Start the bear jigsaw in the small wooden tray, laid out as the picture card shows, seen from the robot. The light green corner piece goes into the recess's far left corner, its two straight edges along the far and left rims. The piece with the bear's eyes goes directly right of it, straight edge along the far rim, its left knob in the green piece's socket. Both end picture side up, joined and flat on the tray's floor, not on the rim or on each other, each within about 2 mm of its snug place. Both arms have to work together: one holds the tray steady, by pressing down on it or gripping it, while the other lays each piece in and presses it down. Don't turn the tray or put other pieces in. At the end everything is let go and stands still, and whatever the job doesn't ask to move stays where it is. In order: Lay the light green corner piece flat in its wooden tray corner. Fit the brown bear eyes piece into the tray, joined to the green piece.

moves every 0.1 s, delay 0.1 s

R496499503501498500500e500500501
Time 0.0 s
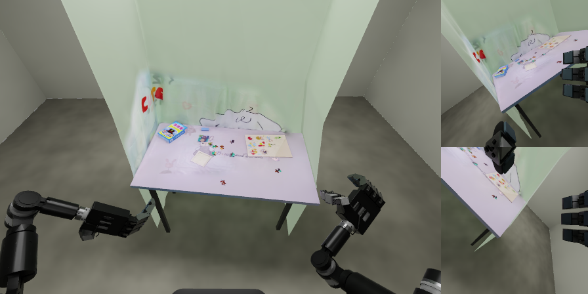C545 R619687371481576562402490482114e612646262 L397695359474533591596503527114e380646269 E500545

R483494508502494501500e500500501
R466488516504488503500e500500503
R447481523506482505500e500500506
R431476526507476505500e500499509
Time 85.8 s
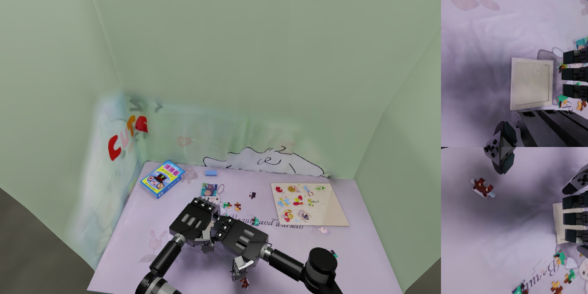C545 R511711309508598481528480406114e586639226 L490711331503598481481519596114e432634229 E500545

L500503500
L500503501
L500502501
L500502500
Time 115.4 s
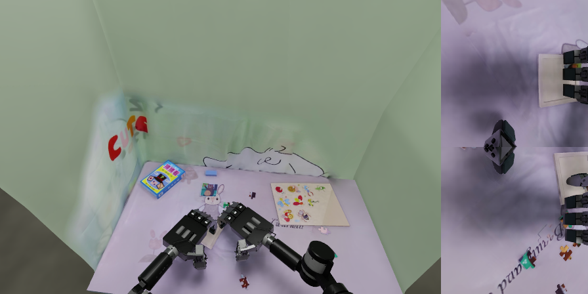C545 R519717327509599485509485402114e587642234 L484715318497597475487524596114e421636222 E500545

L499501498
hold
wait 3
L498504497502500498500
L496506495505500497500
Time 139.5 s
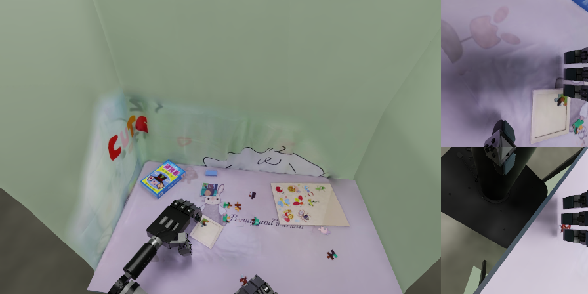C545 R527713260500598481493482402114e603617191 L470715330503598481481520596114e417639226 E500545

R500502500
hold
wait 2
R500502500
R500503500
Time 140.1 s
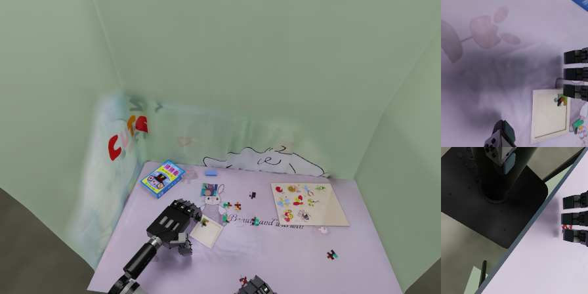C545 R527714259500598481493481402114e603618191 L470715330503598481481520596114e417639226 E500545

R500502500
R500502500
R500503500
R500503500
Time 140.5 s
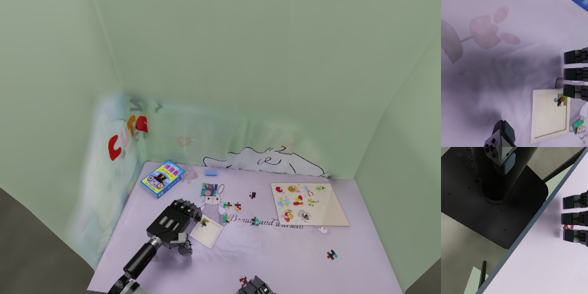C545 R527715259500598481493481402114e603618191 L470715330503598481481520596114e417639226 E500545

R500502501
R499502502
R499503501
R499503501
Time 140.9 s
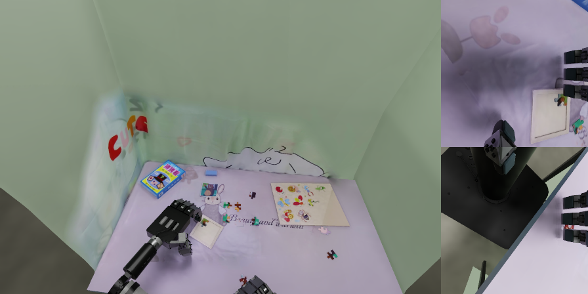C545 R527716260500598481493481402114e603619192 L470715330503598481481520596114e417639226 E500545

R499502501e505504502
Re505503502
hold
hold
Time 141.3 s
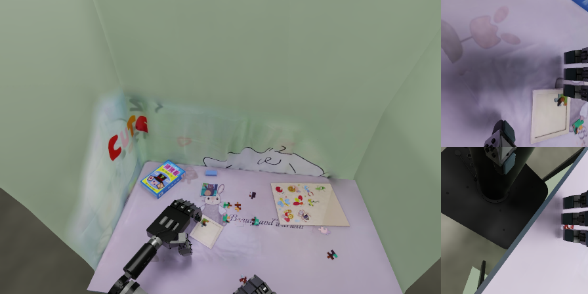C545 R527716260500598482493482402114e604620193 L470715330503598481481520596114e417639226 E500545

hold
R500501500
R500502500
R500503501
R500503501
R500502500
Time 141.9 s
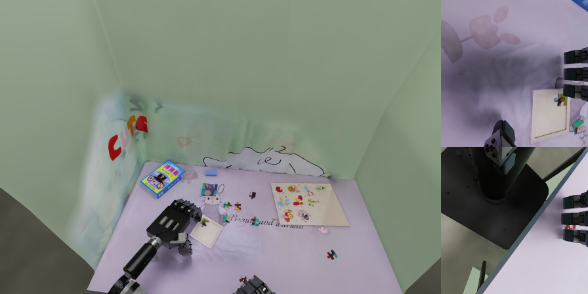C545 R527717260500598481493481402114e604620193 L470715330503598481481520596114e417639226 E500545

hold
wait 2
R501501502
R501501502
R501500502
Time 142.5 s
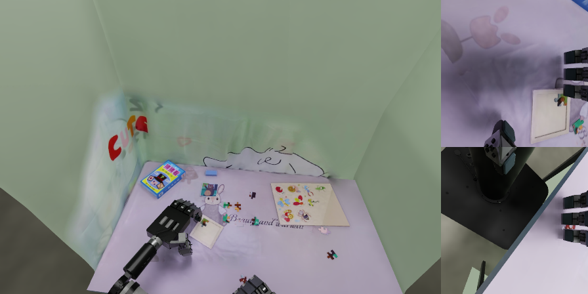C545 R527717261500598482493482402114e604621194 L470715330503598481481520596114e417639226 E500545

R501500502
R502501502
R502501501
R502501501
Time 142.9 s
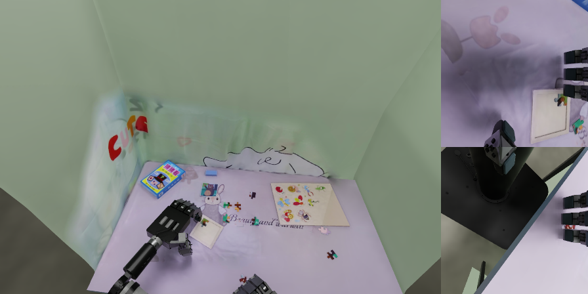C545 R527717261500598481493481402114e604621194 L470715330503598481481520596114e417639226 E500545

R502501501
R502501501
R502501501
hold
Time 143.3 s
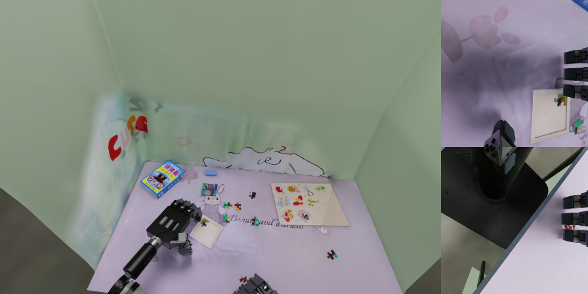C545 R528717261500598481494481402114e604621194 L470715330503598481481520596114e417639226 E500545

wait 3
R500502500
R500503500
hold
R501502500
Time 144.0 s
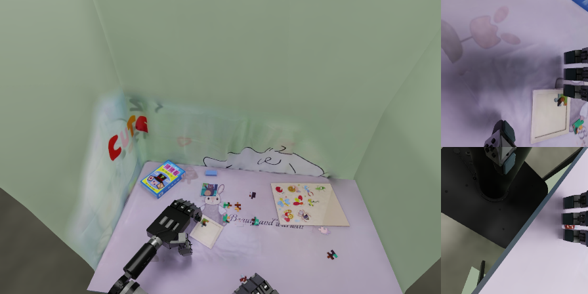C545 R528717262500598482493482402114e605621194 L470715330503598481481520596114e417639226 E500545

R501503499
R500502499
R500502500
R501503500
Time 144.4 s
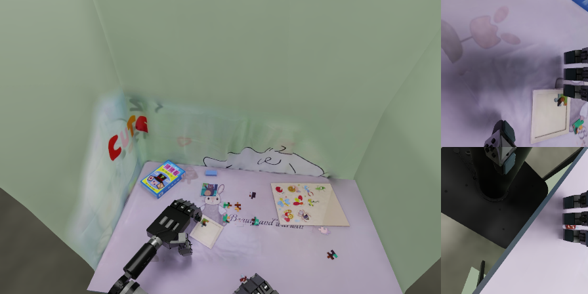C545 R528718262500598482493482402114e604622194 L470715330503598481481520596114e417639226 E500545

R501503500
hold
hold
hold
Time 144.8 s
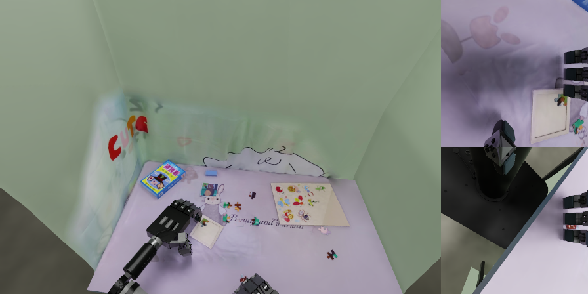C545 R528718262499598482494482402114e604622195 L470715330503598481481520596114e417639226 E500545

hold
R499501500
R499502501
R499502502499500500495
R498502502
R498502502
R499502503
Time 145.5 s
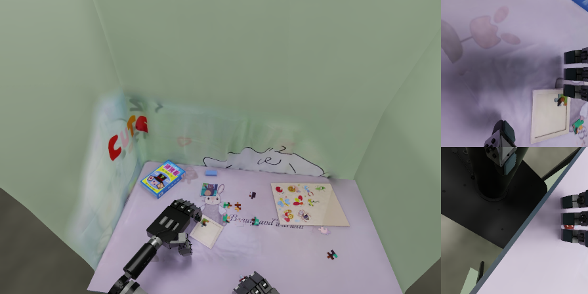C545 R527718263499598482493482402109e604623195 L470715330503598481481520596114e417639226 E500545

R499501502
R498501502500500500494
R498501502500500500494
R499501501
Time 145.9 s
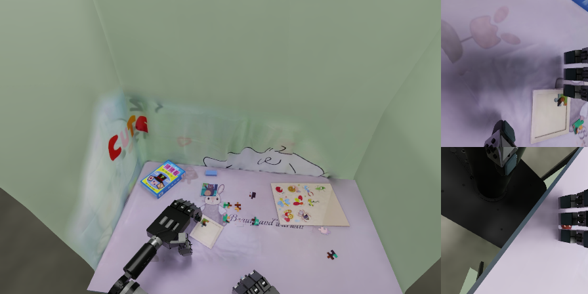C545 R526718265499598482493482402101e604623196 L470715330503598481481520596114e417639226 E500545

R499501501
R499501501
R498501502
R498501502
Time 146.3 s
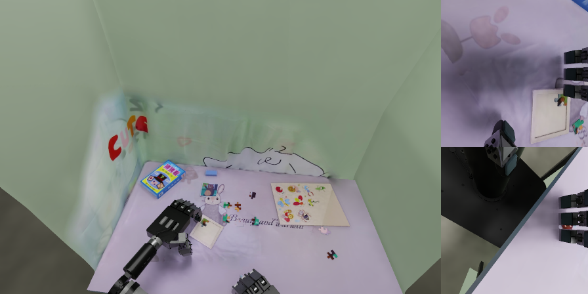C545 R526718265499598482493482402102e603624196 L470715330503598481481520596114e417639226 E500545

R499501501
R499501501500500500493
R498501502500500500493
R498501502
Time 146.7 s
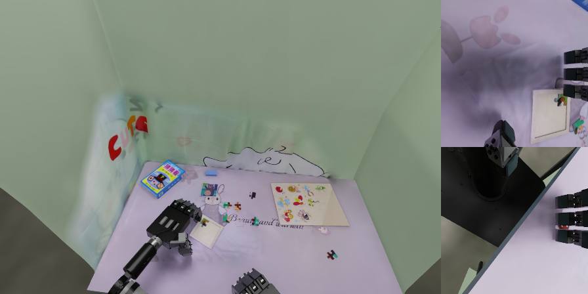C545 R526718267499598482493482402093e603624197 L470715330503598481481520596114e417639226 E500545

R499501501
hold
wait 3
R500499500
R499498500
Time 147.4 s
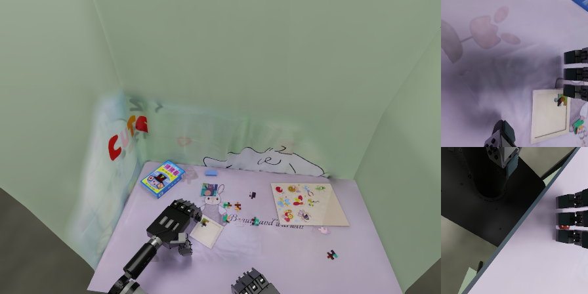C545 R526719267500598482493482402094e603624197 L470715330503598481481520596114e417639226 E500545

R499497500
R499496500
R500494500
R500492500
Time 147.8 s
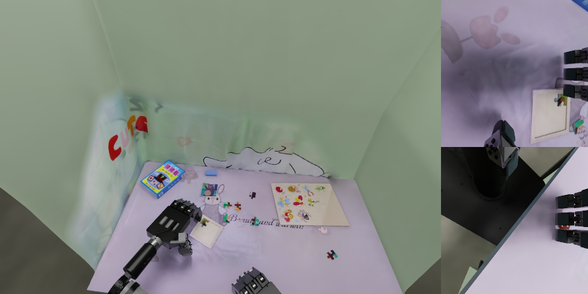C545 R526718267500598482493482402095e603624196 L470715330503598481481520596114e417639226 E500545

R499491500
R499492499
R500496499
hold
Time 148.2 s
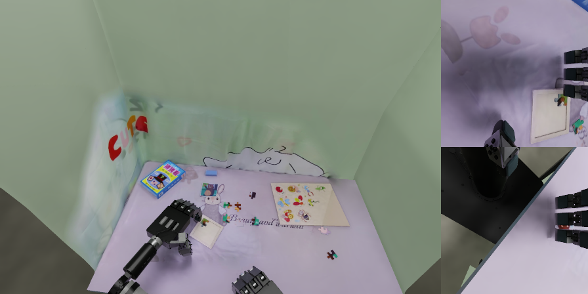C545 R526714267500598482493482402095e604622195 L470715330503598481481520596114e417639226 E500545

hold
hold
R498499501e499501501
R494498505501498502500e498504503
R489496510502496503500e497507507
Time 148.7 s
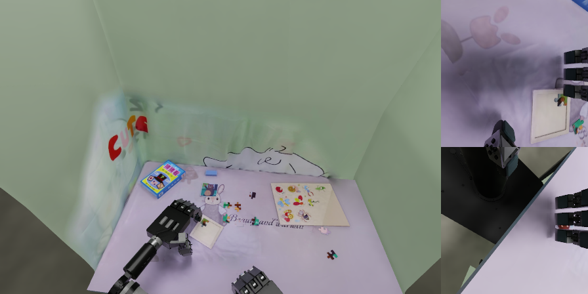C545 R526714267500598481493482402095e604622194 L470715330503598481481520596114e417639226 E500545

R484495514504494504500e497511510
R480493518504492505500e496513513
R479493520504491504500e495515516
R479494522505490504500e494516519
